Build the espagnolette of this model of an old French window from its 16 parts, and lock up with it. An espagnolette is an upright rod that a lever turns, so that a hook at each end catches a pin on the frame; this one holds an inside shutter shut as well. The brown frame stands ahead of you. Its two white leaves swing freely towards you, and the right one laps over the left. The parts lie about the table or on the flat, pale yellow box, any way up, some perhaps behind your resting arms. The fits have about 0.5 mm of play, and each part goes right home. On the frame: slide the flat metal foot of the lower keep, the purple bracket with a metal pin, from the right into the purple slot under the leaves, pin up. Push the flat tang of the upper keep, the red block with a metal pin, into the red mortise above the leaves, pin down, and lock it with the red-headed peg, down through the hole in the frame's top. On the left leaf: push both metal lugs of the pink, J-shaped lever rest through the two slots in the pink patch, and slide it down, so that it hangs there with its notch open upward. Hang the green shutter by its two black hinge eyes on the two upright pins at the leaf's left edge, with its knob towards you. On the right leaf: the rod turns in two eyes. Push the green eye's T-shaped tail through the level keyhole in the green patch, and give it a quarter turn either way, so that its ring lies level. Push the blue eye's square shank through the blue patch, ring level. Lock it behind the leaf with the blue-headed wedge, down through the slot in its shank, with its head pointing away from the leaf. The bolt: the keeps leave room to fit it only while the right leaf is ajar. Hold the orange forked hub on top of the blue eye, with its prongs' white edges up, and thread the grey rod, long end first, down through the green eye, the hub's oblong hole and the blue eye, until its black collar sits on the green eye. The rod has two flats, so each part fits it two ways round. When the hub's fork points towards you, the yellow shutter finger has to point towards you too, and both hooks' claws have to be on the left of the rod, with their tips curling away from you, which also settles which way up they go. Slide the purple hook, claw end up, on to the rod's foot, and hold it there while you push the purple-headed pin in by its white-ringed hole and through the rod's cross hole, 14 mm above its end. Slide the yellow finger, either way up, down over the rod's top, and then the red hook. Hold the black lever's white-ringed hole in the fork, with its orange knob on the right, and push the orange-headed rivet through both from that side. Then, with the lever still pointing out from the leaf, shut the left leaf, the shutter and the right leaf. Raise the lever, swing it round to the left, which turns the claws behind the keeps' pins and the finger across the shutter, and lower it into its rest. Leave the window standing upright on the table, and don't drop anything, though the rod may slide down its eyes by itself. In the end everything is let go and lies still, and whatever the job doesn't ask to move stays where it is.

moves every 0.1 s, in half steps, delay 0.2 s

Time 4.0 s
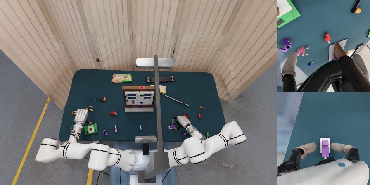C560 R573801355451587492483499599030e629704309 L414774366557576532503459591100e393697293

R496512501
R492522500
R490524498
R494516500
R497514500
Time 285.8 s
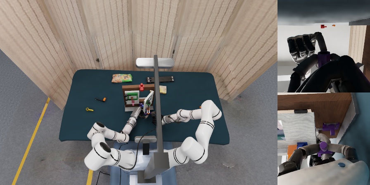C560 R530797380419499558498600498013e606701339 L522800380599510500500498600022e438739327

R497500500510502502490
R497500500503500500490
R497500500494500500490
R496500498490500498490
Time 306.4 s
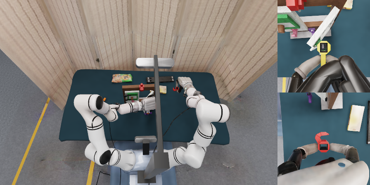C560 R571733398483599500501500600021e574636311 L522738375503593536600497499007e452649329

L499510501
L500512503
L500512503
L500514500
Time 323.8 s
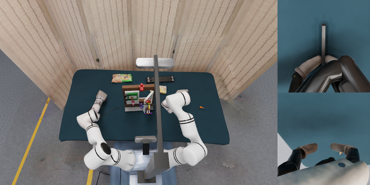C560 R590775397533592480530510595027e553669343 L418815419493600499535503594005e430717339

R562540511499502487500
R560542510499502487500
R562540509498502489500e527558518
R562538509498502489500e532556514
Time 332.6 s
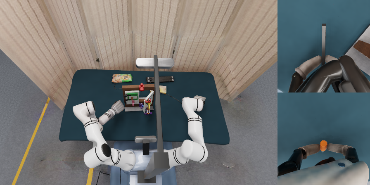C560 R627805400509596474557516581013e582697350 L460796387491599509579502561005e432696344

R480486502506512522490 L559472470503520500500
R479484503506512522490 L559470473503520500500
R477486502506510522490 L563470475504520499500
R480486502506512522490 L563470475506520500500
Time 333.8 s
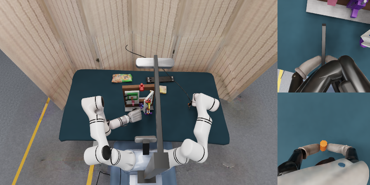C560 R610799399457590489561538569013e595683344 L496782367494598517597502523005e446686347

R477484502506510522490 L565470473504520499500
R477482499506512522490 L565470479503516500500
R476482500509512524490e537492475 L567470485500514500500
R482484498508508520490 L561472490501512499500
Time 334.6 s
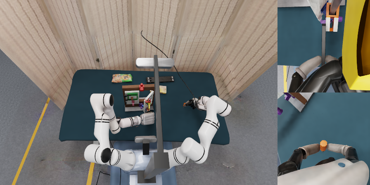C560 R599794398428569505555553564013e608680336 L520774360498599515600501504005e459676346

R472476496510516532490 L504496502
R473478494510516532490 L506496503
R473476494510516532490 L504496504
R472478493508516533490 L504496504
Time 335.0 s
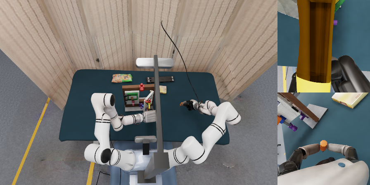C560 R592790397414548518548562563013e618684326 L522773362498599514600501504005e461674345

R469478493508516533490 L504496502
R471478494510516532490 L504496502
R472480493508516530490 L504496502
R473480492507518531490 L504496502
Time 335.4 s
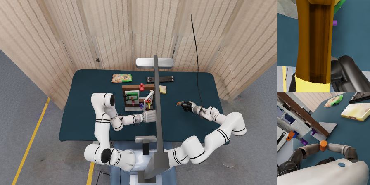C560 R584784395408521532537569562013e627694313 L522773362498599514600501504005e461674345

R472478490507516534490 L504496502
R473480492508516533490 L504496502
R471478492507516531490 L504496502
R469478490506516533490 L503496503
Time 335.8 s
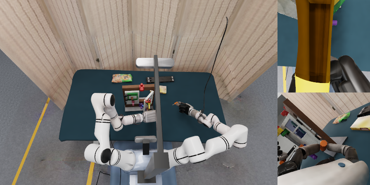C560 R578780394410497543527573563013e631706301 L522773362498599514600501504005e461674345

R472478490506518533490
R471478492506518533490
R473480492506514530490
R476484492504512526490
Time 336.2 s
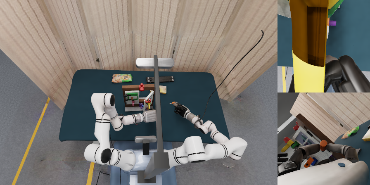C560 R571774392420473553517576563013e629719290 L523773362499599514600501504005e461674345

R480486493505510520490
R489494497501504510490
R493496498501504507490
R489494497500504508490
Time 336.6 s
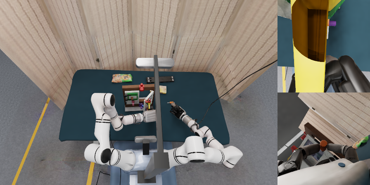C560 R567771390429460557510576565013e625728282 L523772363499599515600501505005e461674345

R487494495501504510490
R492496497502504509490
R492496497501504507490
R490498495500504508490
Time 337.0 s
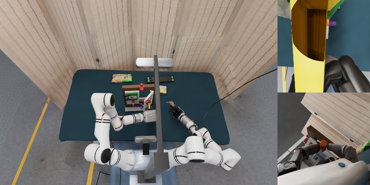C560 R565770390433455559506575565013e622731280 L523772363499599515600501504005e461674345

R492498497500504506490
R496500498
Re503498503
hold
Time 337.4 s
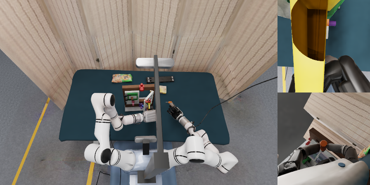C560 R564768389438450561504575566013e620734277 L523772363499599515600501504005e461674345

R494504497500496494490
R496504498
R497504500
R497504500
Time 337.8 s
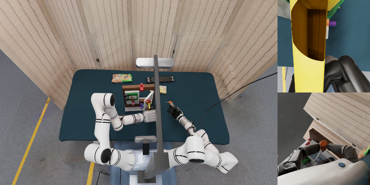C560 R564769389438451561504575566013e620734277 L523772363499599515600501504005e461674345

R497504500
R497504500
R497504500
hold
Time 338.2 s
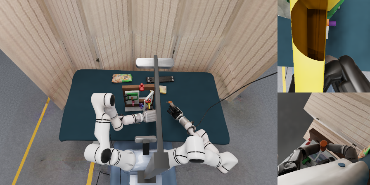C560 R564769389438451561504575566013e620734277 L523772363499599515600501504005e461674345

hold
hold
hold
hold
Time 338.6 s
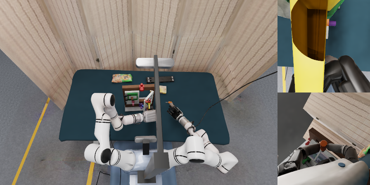C560 R564769389438451561504576565013e620734277 L523772363499599515600501504005e461674345

hold
L499506496500500497500
L499510493502498496500
L497510494
L497508494
L499508496
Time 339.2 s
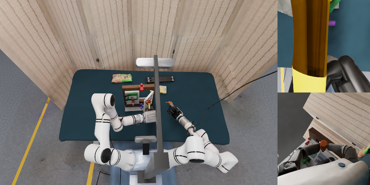C560 R564769389437451561504576565013e620734278 L523773362500599516600499504005e461676346

L499508496
L499506499
hold
hold
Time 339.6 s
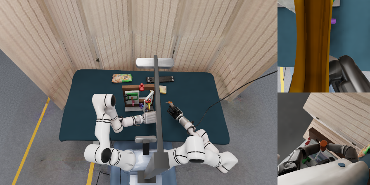C560 R564769389437451561504576565013e620734278 L523775361500599515600499505005e461678346

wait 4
L496500501500502497500
L494502503
L494504503
hold
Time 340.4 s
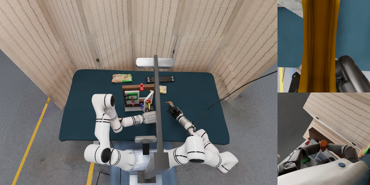C560 R564769389437451561504576565013e620734278 L522775361502599515600498504005e460679347

L499502499
L499504499
L500504500
L500504500
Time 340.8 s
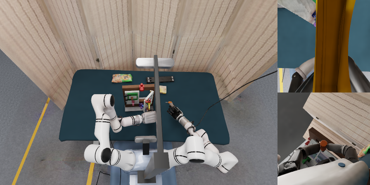C560 R564769389437451561504576565013e620734278 L522775362502599515600497505005e459680347

L499504499
L500506497
L499506499
L499506499
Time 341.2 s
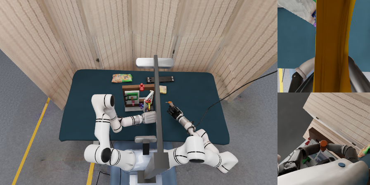C560 R564769389437451561504576565013e620734278 L522776362502599515600497504005e459680347

L500506500
L500506500
L499508499
L499510499
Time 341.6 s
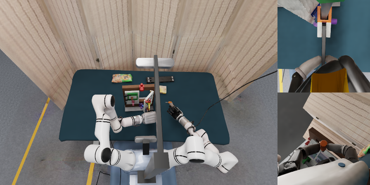C560 R564769389437451561504576565013e620734278 L522777362502599515600497504005e460682347

L499510499
L499508499
L499506499
L500506500
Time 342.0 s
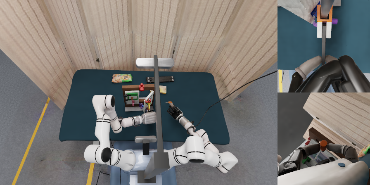C560 R564769389437451561504576565013e620734278 L522779362502599515600497505005e460683348

L500506500
L499504499
hold
hold
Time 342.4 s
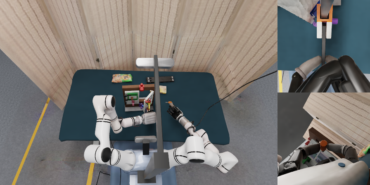C560 R564769389437451561504576565013e619735277 L522780362502599515600497505005e460684348

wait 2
R478510485
R453520469497498500490
R442526463496498501490
R466518477
R464518478496498501490
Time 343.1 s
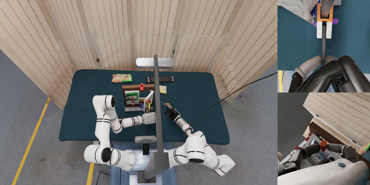C560 R556772385436452560504576565013e614739273 L522780362502599515600498504005e460684348

R452520471
R443522468496498501490
R463516480
R468512486496500501490
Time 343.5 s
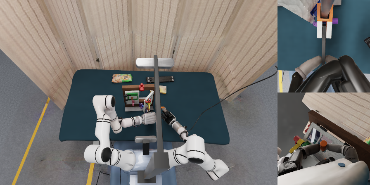C560 R548775380435453560503577564013e608743269 L522780362502599515600498504005e460684348

R468510486
R468508486e480510493
R475508490499498501490e489506497
R475506490502494496490
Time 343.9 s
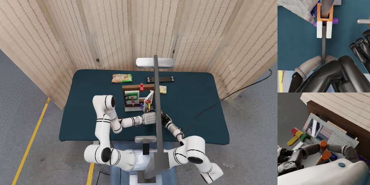C560 R542777377436454561502579562013e601747265 L522780362502599515600498504005e460684348

R487504495
R490506495
R487504495
R486506494
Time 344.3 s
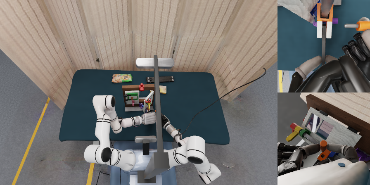C560 R538778376434455560502579562013e599748265 L522780362502599515600498504005e460684348

R486506494496500501490
R490506495
R496502498
hold
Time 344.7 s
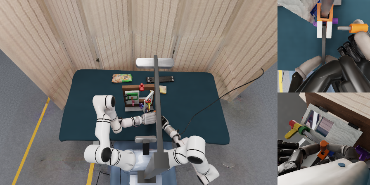C560 R535779375434455560502579561013e597749264 L522780362502599515600498504005e460684348

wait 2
R497502500
R496502498500504500490
R494502497
R494500500
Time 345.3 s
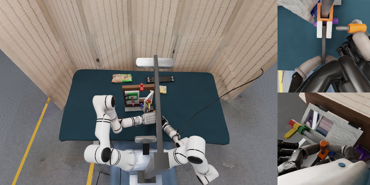C560 R535779375434455561502579561013e596749264 L522780362502599515600498504005e460684348

R494498500e505500506
R494500500e508498506
R492498497
R494498500
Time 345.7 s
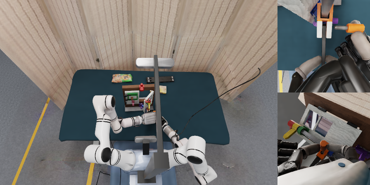C560 R534779375436455562503580560013e594749263 L522780362502599515600498504005e460684348

R496500501
R494498500
R494500500
R496500498
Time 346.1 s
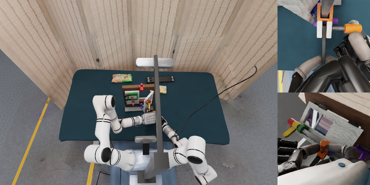C560 R533779375435455561503579561013e594750263 L522780362502599515600498504005e460684348

R497500500
R497500500
R496500498
R496500498e508500506
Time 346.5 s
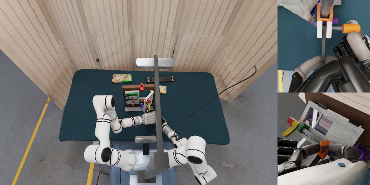C560 R532779375435455561503579561013e594750263 L522780362502599515600498504005e460684348

Re508498506
R494498500
R496500498
hold
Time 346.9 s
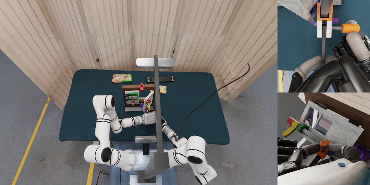C560 R532779375435455562503579561013e594750264 L522780362502599515600498504005e460684348

hold
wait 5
R500498500496498501490
R499496501492496500490
R497498503499498499490
